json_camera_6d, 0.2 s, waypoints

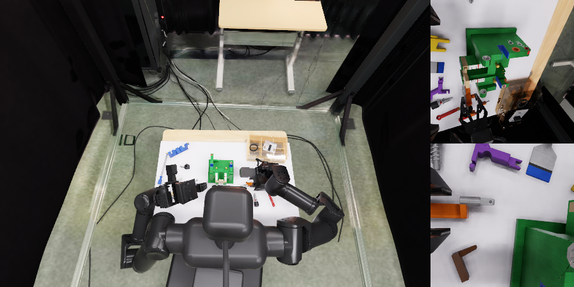R 209 219 1353, -26 44 86, -5 -89 45, 37. L -76 201 1185, 64 -13 75, 74 -14 -66, 105. Camera 1337, 1 -46 -89
{"right": {"position": [0.209, 0.219, 1.353], "rotation": [-0.963, -0.078, -0.257, -0.046, -0.894, 0.445], "gripper": 0.037}, "left": {"position": [-0.076, 0.201, 1.185], "rotation": [-0.189, -0.982, -0.012, 0.742, -0.135, -0.656], "gripper": 0.105}}

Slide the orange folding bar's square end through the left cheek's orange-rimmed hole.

{"right": {"position": [0.205, 0.227, 1.365], "rotation": [-0.963, -0.078, -0.258, -0.049, -0.892, 0.450], "gripper": 0.036}, "left": {"position": [-0.076, 0.201, 1.185], "rotation": [-0.190, -0.982, -0.011, 0.742, -0.136, -0.656], "gripper": 0.105}}
